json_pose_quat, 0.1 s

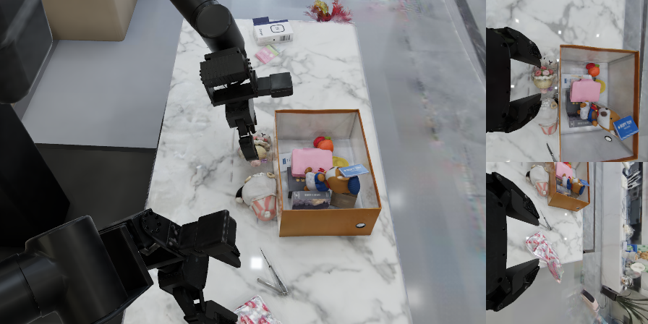R 368 -281 187, 62 0 -78, 0 -100 0, 82. L 379 131 74, 26 2 -97, 7 -100 0, 71. Camera 385 -550 911, -3 60 -80, 100 5 0
{"right": {"position": [0.368, -0.281, 0.187], "rotation": [0.001, 0.944, -0.001, 0.329], "gripper": 0.082}, "left": {"position": [0.379, 0.131, 0.074], "rotation": [0.006, -0.991, -0.033, -0.131], "gripper": 0.071}}

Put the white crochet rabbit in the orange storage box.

{"left": {"position": [0.381, 0.131, 0.060], "rotation": [0.007, -0.991, -0.036, -0.131], "gripper": 0.031}}
